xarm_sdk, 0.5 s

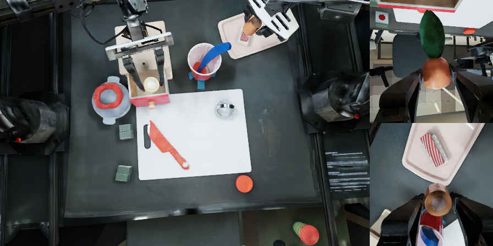R 209 -203 156, 27 2 -96, -73 -64 -22, 37. L 48 80 193, -79 -16 -59, 22 -97 -4, 38. Camera -119 9 706, 13 -1 -99, -7 -100 0
right.set_servo_cartesian([208.5, -202.7, 156.4, -167.2, -9.2, -50.8])
right.set_gripper_position(495)
left.set_servo_cartesian([47.7, 80.2, 192.6, -175.9, 54.0, 16.3])
left.set_gripper_position(513)

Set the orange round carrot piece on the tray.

right.set_servo_cartesian([251.2, -286.7, 73.5, -179.5, -18.5, -56.7])
right.set_gripper_position(0)
left.set_servo_cartesian([38.0, 102.5, 187.2, -180.4, 53.7, 3.8])
left.set_gripper_position(0)
